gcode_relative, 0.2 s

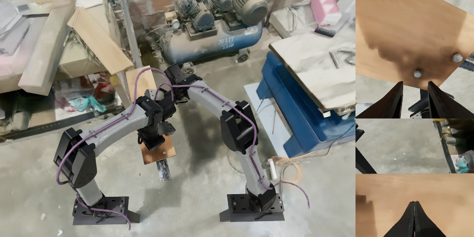R 368 99 858, -16 78 -60, 97 23 4, 0. L 217 103 840, -8 11 -99, -82 -57 1, 30. Camera -90 -15 1625, 47 1 -88, -2 -100 -2

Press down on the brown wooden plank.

T1 G91 G1 X-0.2 Y0.4 Z-0.1 A0.0 B-0.2 C0.0 S0.0
T2 G91 G1 X-0.4 Y0.2 Z0.1 A0.0 B0.0 C0.0 S28.7
